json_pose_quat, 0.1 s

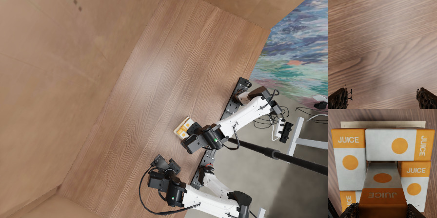R 185 67 176, 4 8 -100, 95 -31 2, 36. L 236 293 162, 12 -4 -99, -33 -94 0, 61. Camera 366 72 964, 3 -6 -100, -90 -44 0
{"right": {"position": [0.185, 0.067, 0.176], "rotation": [0.018, -0.809, -0.586, -0.041], "gripper": 0.036}, "left": {"position": [0.236, 0.293, 0.162], "rotation": [0.011, 0.984, -0.167, 0.061], "gripper": 0.061}}

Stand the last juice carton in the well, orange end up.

{"right": {"position": [0.188, 0.069, 0.167], "rotation": [0.013, -0.809, -0.586, -0.034], "gripper": 0.025}, "left": {"gripper": 0.062}}
